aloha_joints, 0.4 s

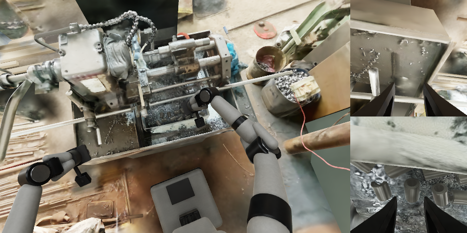R joints -41 31 -39 -71 -89 -63 -40, 518 -208 67, 18 -1 -98, -1 100 -2, 32. L joints -58 70 -56 -98 -66 -54 -34, 451 314 214, 28 2 -96, -5 100 0, 34. Camera 256 -22 986, 26 -10 -96, -35 -94 0
[-1.007, 1.213, -0.970, -1.707, -1.150, -0.943, -0.600, 0.37, -0.717, 0.549, -0.677, -1.236, -1.546, -1.092, -0.693, 0.36]

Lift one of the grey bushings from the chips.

[-1.007, 1.213, -0.970, -1.707, -1.150, -0.943, -0.600, 0.38, -0.695, 0.478, -0.655, -1.149, -1.682, -1.083, -0.602, 0.35]
